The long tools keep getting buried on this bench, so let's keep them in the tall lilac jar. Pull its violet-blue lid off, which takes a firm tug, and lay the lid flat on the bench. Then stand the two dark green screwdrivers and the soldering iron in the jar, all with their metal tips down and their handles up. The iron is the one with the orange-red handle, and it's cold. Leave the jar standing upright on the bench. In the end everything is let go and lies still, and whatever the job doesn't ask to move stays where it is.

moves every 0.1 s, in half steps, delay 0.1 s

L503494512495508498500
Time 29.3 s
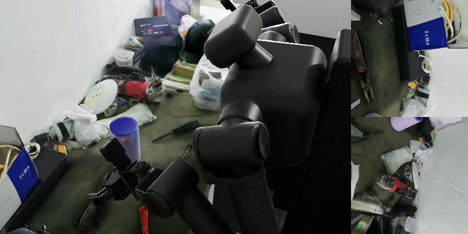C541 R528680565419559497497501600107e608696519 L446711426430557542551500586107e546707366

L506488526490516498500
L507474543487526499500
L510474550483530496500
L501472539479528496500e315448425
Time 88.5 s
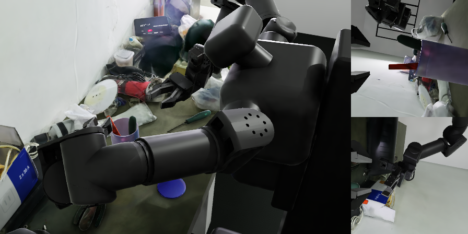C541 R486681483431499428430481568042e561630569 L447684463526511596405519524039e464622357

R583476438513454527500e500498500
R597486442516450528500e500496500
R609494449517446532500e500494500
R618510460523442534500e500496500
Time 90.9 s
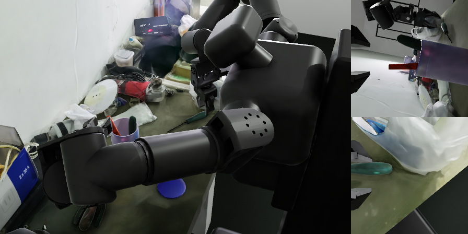C541 R530733537505599513551509414042e562625568 L447684463526511596405519524039e464622357

R490498508e500500500
hold
hold
hold
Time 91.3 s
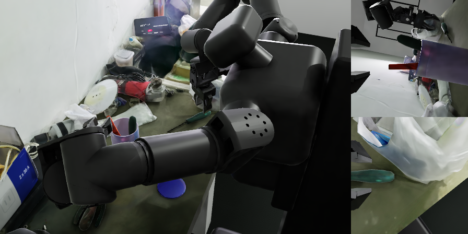C541 R527733539502599516552512416042e562625568 L447684463526511596405519524039e464622357

hold
R500502500
R500504500
R500504500502500499500
R500506500
R500506500
R501506502
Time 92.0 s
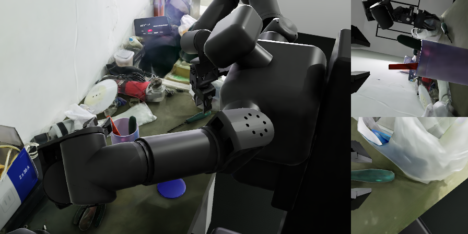C541 R527734538502599516552512416042e561625568 L447684463526511596405519524039e464622357

R499506503502500499500
R499506503
R500506500502500499500
R498506501
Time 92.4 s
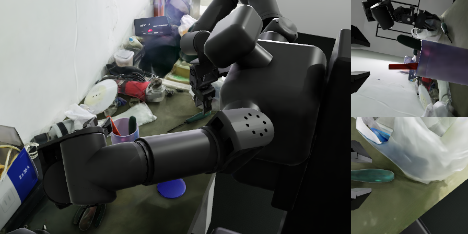C541 R527735538502599517553513416042e560625568 L447684463526511596405519524039e464622357

R500508500502500499500
R499506503
R501506502502500499500
R499506503
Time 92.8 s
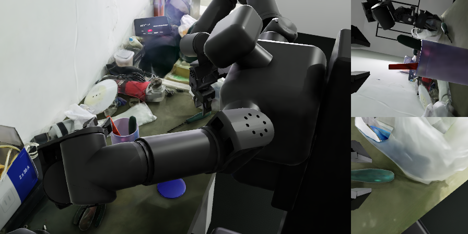C541 R527736538502598518553514416042e558625568 L447684463526511596405519524039e464622357

R500506500502502499500
R498506501
R501506502502500499500
R499506503
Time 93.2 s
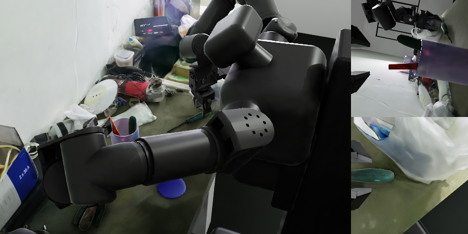C541 R527737538503598518552514416042e557625568 L447684463526511596405519524039e464622357

R498508501
R498508501502500499500
R499506503
R499506503503500501500
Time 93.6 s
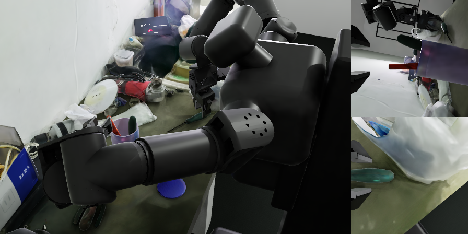C541 R527738538503598519552515416042e556626567 L447684463526511596405519524039e464622357

R498506501
R500506500
R500504500502500499500
R499504503
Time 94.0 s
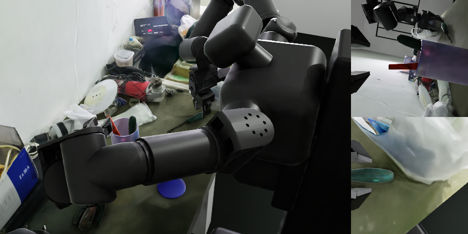C541 R527739538502598520552516416042e555626567 L447684463526511596405519524039e464622357

R499506503
R499506503
R501506502
R501506502
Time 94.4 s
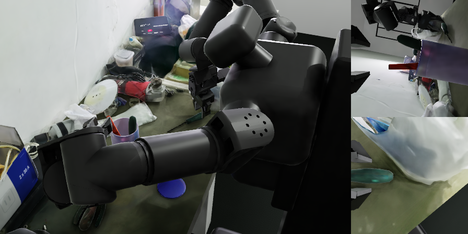C541 R527739539502598521552516416042e554627567 L447684463526511596405519524039e464622357

R501508502
R499508503
R501506502
R501506502
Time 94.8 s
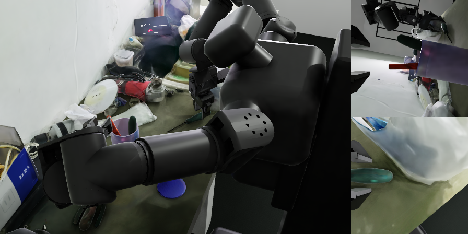C541 R527740539502598521552516416042e554627567 L447684463526511596405519524039e464622357

R499506503
R499506503
R499506503
R501508502
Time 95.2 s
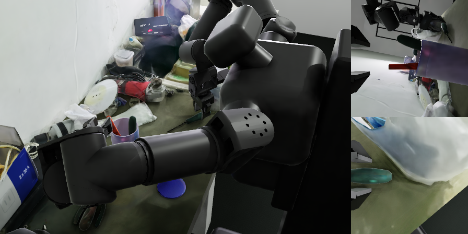C541 R527741539502598521552516416042e554627567 L447684463526511596405519524040e464622357

R501508502
R501506502
R499506503
R499506503
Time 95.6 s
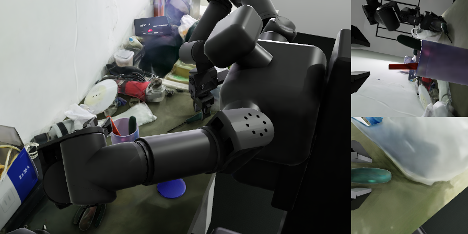C541 R527742539502598521552516416042e554628567 L447684463526511596405519524040e464622357

R501506502
R501506502
R501508502502500499500
R499508503
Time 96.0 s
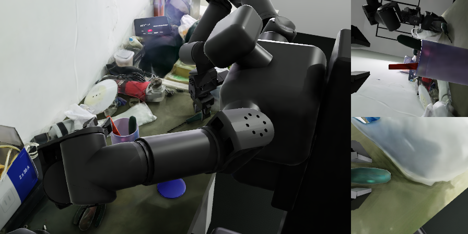C541 R527743539502598521552516416042e553628567 L447684463526511596405519524040e464622357

R501506502
R501506502
R498506501
R500506500
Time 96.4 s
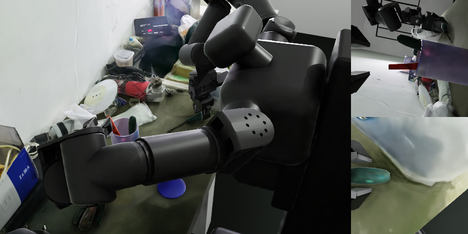C541 R527744540502598521552517416042e552629567 L447684463526511596405519524040e464622357

R500502500
R499502503
hold
hold
